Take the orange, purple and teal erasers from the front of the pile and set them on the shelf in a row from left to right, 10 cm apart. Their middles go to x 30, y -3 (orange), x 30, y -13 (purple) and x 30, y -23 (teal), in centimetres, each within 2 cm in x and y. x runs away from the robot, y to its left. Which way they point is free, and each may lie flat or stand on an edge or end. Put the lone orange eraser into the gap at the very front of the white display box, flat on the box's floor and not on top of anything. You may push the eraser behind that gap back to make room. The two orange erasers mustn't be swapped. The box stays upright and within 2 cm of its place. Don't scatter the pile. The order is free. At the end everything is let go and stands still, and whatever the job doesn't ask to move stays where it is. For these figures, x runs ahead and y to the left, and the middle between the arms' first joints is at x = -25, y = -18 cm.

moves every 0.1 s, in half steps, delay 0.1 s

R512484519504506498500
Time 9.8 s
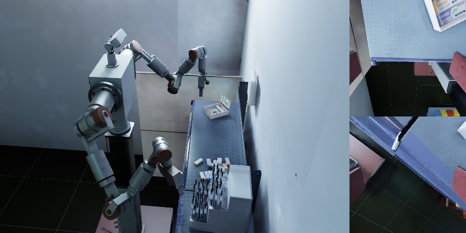C534 R501808535526597501555486417084e441797507 L543788740501600500491500400085e501775770

R522468538508512495500 L501496494
R540452560511520491495 L501496494
R554444573513526491495 L502498496
R570454577515526488495e578478554
R580464576515526488500e565478548
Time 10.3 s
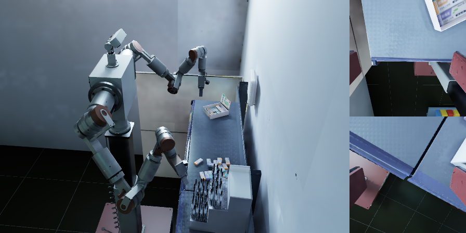C534 R511798548533594504538490408080e453795517 L543788740501600500491500400085e501775770

R587480567513526489495
R595492563513526489495
R577508548511520493495
R558516538510514495500
R530530521504508498500
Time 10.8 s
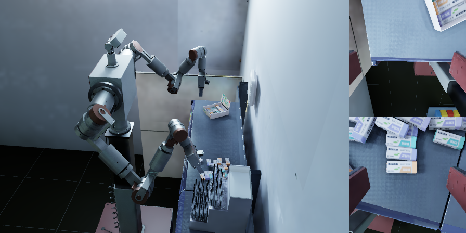C534 R532795563543590506516499401074e463793529 L543788740501600500491500400085e501775770

R509542509
R500548504
R498546502
R496528500
R496510500
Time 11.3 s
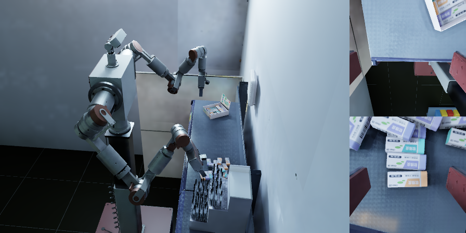C534 R535804565544590506514500401073e458797530 L543788740501600500491500400085e501775770

hold
hold
R498518502
R496534502500496500500
R496534500
R498530498
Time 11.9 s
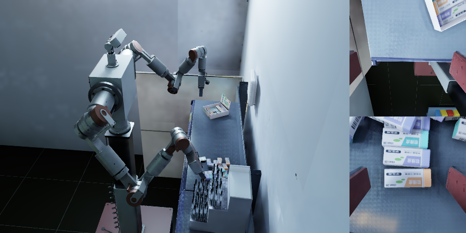C534 R535809565544590506515500401073e455799530 L543788740501600500491500400085e501775770

R498522500
R498518500
R500508500500500500468
R500502500500500500468
R500500500500500500485
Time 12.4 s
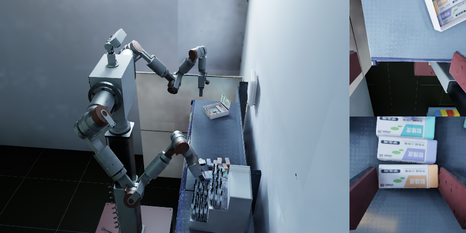C534 R535813565544590507515500401052e451801529 L543788740501600500491500400085e501775770

R500500500500500500490
R500500502500500502490
R500500500500500500490
hold
hold
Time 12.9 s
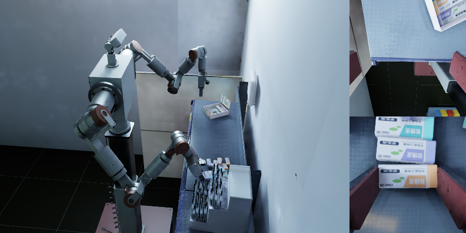C534 R535813565544590507515500401052e452800530 L543788740501600500491500400085e501775770

R494468503
R490438501
R502436544500492500490
R513446587500486500490
R522472616502480500490
R527494626502478500490
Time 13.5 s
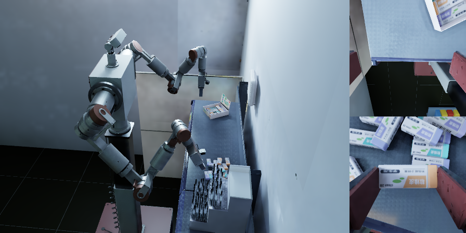C534 R535801577543590510522500403052e462795537 L543788740501600500491500400085e501775770

R525502628500478500490
R525500628500480498490
R527500628500480498490
R527502630500478500490
R525502630500478500490
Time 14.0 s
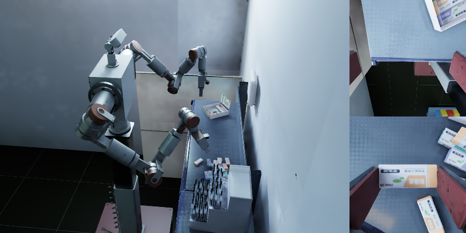C534 R542802610540590518540500408052e471790555 L543788740501600500491500400085e501775770

R525500628500478500490
R525500628502478500490
R525498630502478498490
R525500630500478498490
R525500630500478500490
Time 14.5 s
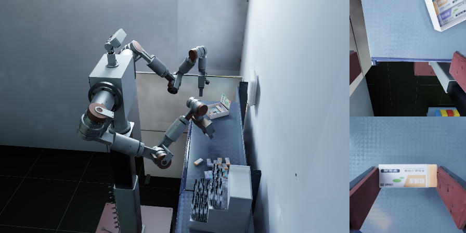C534 R550803643536590525558500418052e476780574 L543788740501600500491500400085e501775770

R525502628500478500490
R525506628500478500490
R517528591502486500490
R507552554502494498490
R502550522
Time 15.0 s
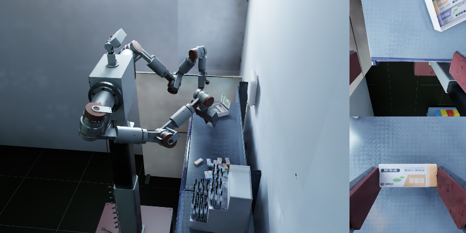C534 R555810673531590531571500430052e480767591 L543788740501600500491500400085e501775770

R503532506
R500514500500500500515
R498502500500500502515
R500498500500500500507
hold
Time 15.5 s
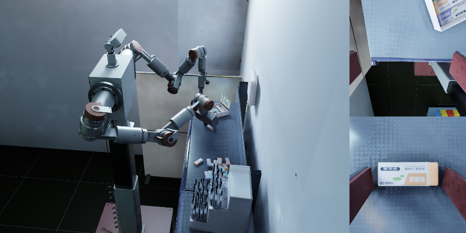C534 R555813673531590531571500430066e480767591 L543788740501600500491500400085e501775770

hold
hold
R500472500 L512502477500524500484
R500442500500500502500 L523504453500546500484
R494416479496500504495 L528506443502556500475e528456515
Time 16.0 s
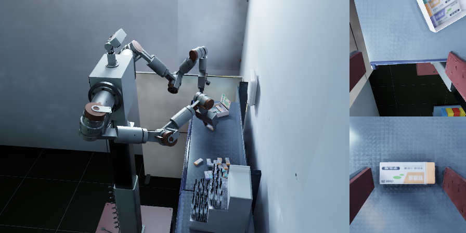C534 R555810673531590531571500430066e481766590 L545788737501600499479500402073e502773770

R487404455491500507495 L530506441502560500480e530450515
R478440418491502509494 L532504442502560500474
R471476390493502507495 L532504438502558500480
R467498377493502507494 L532504438502558500474
R465502377493502507495 L532504438500560500479
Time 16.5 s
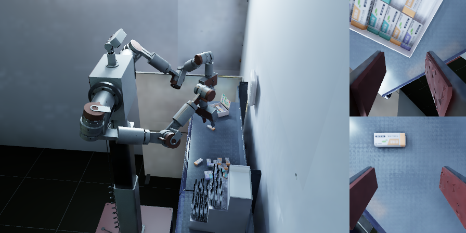C534 R550795654525594524571499429058e486764581 L553790721501600500430501429031e509763769

R465504377493504509494e490546437 L529510445500556500475
R466504379493504509495e486542441 L525516449502554500481
R464504379493502509494 L517530468502530500500
R464502379493502507495 L509540485
R466502379493502507493 L502544496
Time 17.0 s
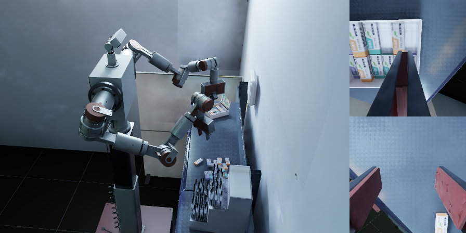C534 R540795623519597518569500428050e485774563 L559795709501600500407501463000e514757763

R465502377493502507495 L500546500
R469506393495502507495e481528448 L498528500
R472512406495502507500e478526460 L498508500
R482530446
R494544477
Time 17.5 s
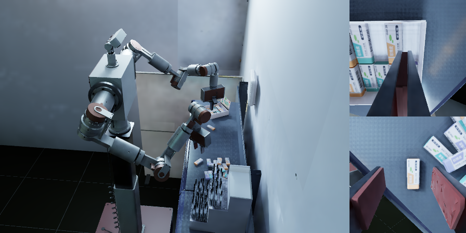C534 R532797596513598512568500427043e481780549 L559802709500600501407500463000e512761764

R497548494
R500546498
R500526500
R500508498
hold
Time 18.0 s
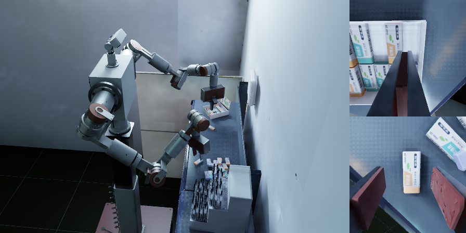C534 R531806594513598512568500427043e476785546 L559802709500600501407500463000e512761764

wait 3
R500516496 L495506492
R501532494 L490514485500496500500
R500534496 L495520488
R500530498 L498526496
R500524498 L500534500
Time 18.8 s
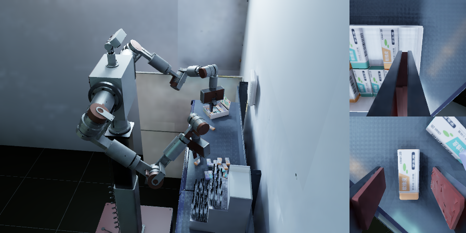C534 R531811594513598512568500427043e473788544 L558805707500600501408501461000e511763763

R500518500 L500542500
R500508500500500500467 L498536500
R500500500500500500467 L498528500
R500500500500500500484 L500514500
R500500500500500500491 L500504500
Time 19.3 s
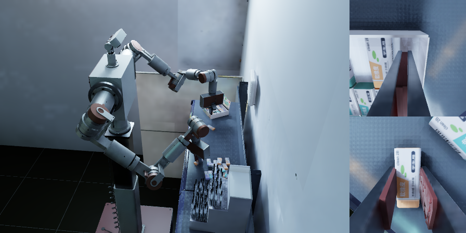C534 R532814593513598512568500427019e472789544 L558813706500600500408500461000e509767763

R500500500500500500491
R500500500500500500491
R500472500 L508500503
R500446502 L517500506
R508442539500490500490 L521500508
R512450579500478500490 L521500508
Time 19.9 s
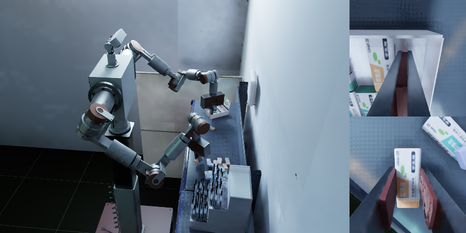C534 R532808594512599512569500428019e475786546 L560814707500600501408500462000e509766763

R515474605500472498490 L519500508
R516494615500470498490 L519498508
R514502619500470500490e513472587 L506480503
R514500619500470500490e511468589 L494462497
R512510617500470500490 L493432493500500500514
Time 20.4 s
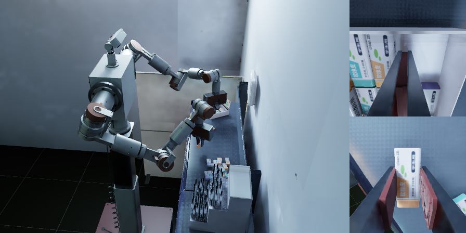C534 R536804622509599515585500448019e482777563 L563812709500600502408501462000e511763762

R513518611500468500490 L495410492500500500510
R509534571500482500490 L486426459500502500526
R504550536 L474454426500502500521
R501542514 L475480428498500500517
R498530502 L480494444498500500510
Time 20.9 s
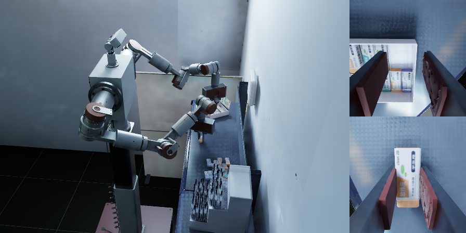C534 R538812641507598516593500462019e483772576 L560796699500600501408500461035e515757756

R498512500500500500516 L489498473
R500502500500500500516 L495500490
R500500500500500500508
hold
hold
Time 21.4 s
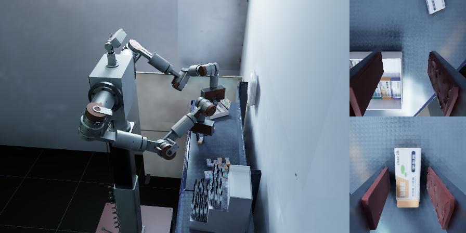C534 R538814641507598516593500463034e482773576 L557796694500600500408500462042e515757750

hold
R500468500502504500500 L489500471500512500500
R500436500502508500500 L478500440500526500500
R503412474504530496508 L467500409500538500500
R505400447505552491508 L461500391500544500500
R505440407505554491510 L458500384500548498500
R506482379503548494507 L456502384500548498500
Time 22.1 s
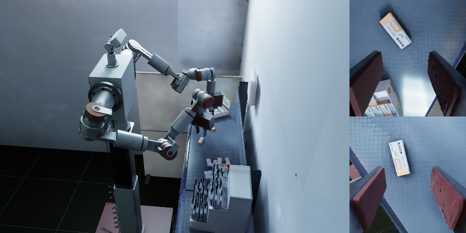C534 R538796634515597517579498439044e483772573 L550796674500600501400500491042e516755738

R504502365504546496508 L456502386500546500500
R504502367505546493506 L456500384500546500500e484486403
R504504365503548494509 L462504401500542500500e479492414
R504502365504548496507e472536443 L467512417500536500500
R504502367504546496508e470532447 L483528451500518500500
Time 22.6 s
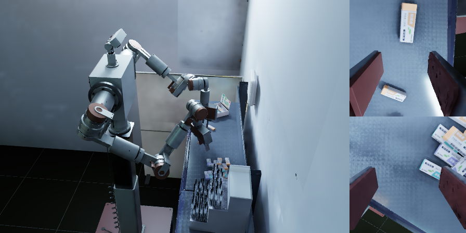C534 R540794599527596511546498411060e479782555 L540797646500600500405500532042e513752717

R503502367505546493506 L492540479
R504506377503544494507 L498546496
R503510389504542496505 L498546500
R501528432502524498500 L500526500e485526495
R501544470500508498500 L500508500e489518491
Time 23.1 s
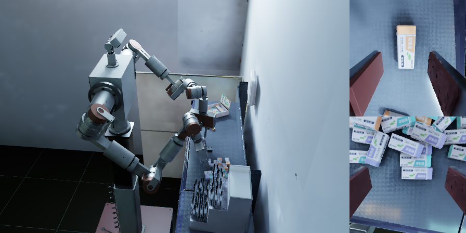C534 R541797567534594502507500400071e471789542 L538807642501600501407500537042e511755713

R499548490
R498548496
R498530500
R498510500
hold
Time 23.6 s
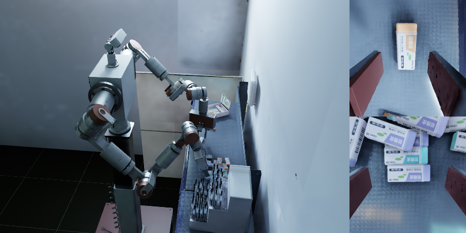C534 R541806567535594502507500400071e465794540 L538807642500600501407500536042e509757712

hold
R500516500 L498514496
R500532498 L495528490500504500500
R500532498 L495530492
R500528500 L498526498
R500522500 L500520500
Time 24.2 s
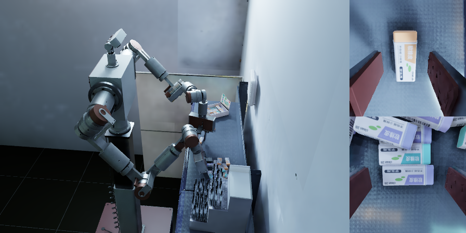C534 R541811566535594502506500400071e462796539 L537812640500600500408500538042e508759712

R498518500 L500516500e487518495
R498508500500500500470 L500508500500500500468e489516493
R500500500500498500470 L498502500500498500468
R500498500500500500486 L500498500500500500485
R500500500500500500490 L500498500500500500491
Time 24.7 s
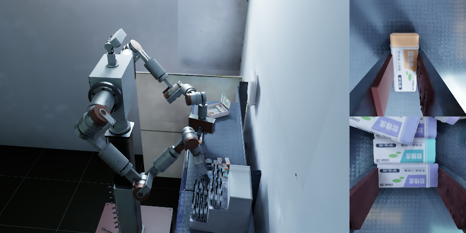C534 R541813566535594502507500400052e461797539 L538815641501600501408500538020e507761711

R500500500500500500490 L500500500500500500491
R500500500500500500490 L500500500500500500491
R496468500 L500470500
R492436501 L500440500
R500430540500490500490 L508416523500494500490
R506438582500480500490 L517406549500486500490
R516468613502472500490 L530438581500474500490
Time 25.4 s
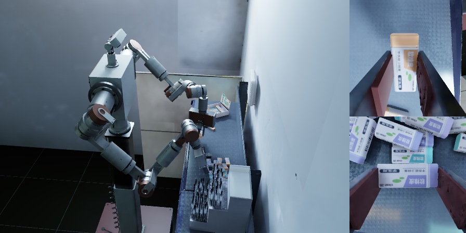C534 R540802571534594503511499401052e467792542 L538802644500600501406500535020e509757713

R523496626502468500490 L539474607500464500490
R523504630500466500490 L540492619500462500490e520514596
R521504631500468500490 L540496619500462500490e516512599
R521504631500468500490 L542498620500462500490
R521504631500468500490 L540498619500462500490
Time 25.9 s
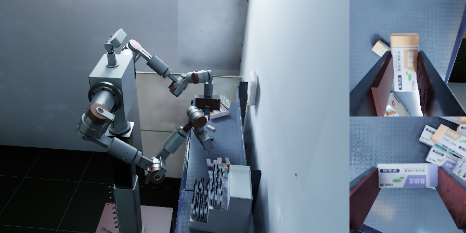C534 R546801604531594513539500408052e475786558 L548795672500600501400500503020e514758732

R521504631500468500490 L538498617500462500490
R522504632500466500490 L540498617500462500490
R521506631500466500490 L537498611500464500490
R521510631502468500490 L535500605500466500490
R515534591502478498490 L523518570500478500490
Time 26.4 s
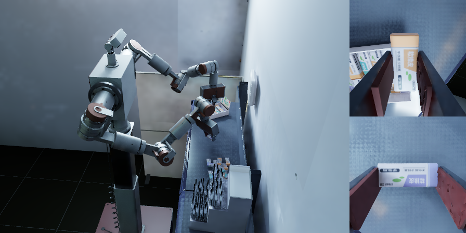C534 R552804638526594522565500424052e480777575 L558794701500600500405500469020e513761751

R507556554500488500490 L512536535500490500490
R502550522 L503544512
R499532508 L500546504
R500516500500500500515 L500526502
R500502500500500500515 L500508502
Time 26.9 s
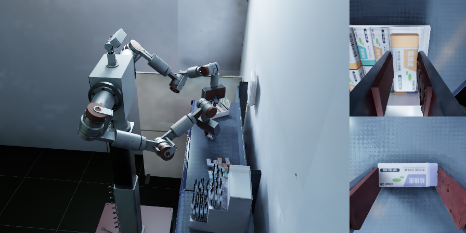C534 R553813648524594525571500430055e479775581 L560803708500600500408500462020e510766758

R500498500500500500507
Re505498491
Re505500491
hold
hold
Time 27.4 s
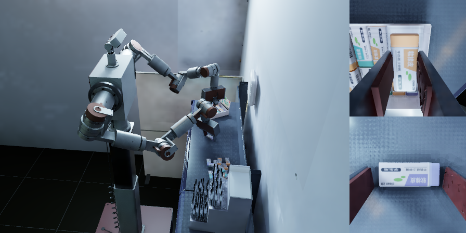C534 R553813648524594525571500430066e479775580 L560803708500600500408500462020e510766758

hold
hold
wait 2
R500472500500502500500 L500510498
R500442500500504500500 L504522498
R500416478500516498500 L504526496
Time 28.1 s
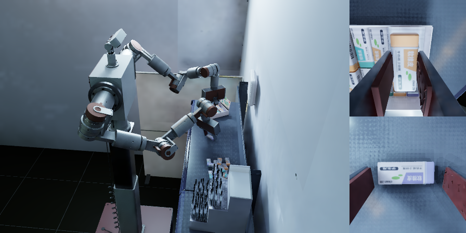C534 R553810648524594524570500429066e480774579 L561804708500600500408500462020e510767758

R498402458500528498500 L501528494
R494438420500530500500 L502526496
R491476388500528500500 L500522498
R489498374500528500500 L500522500
R489500376500528500500 L500522500
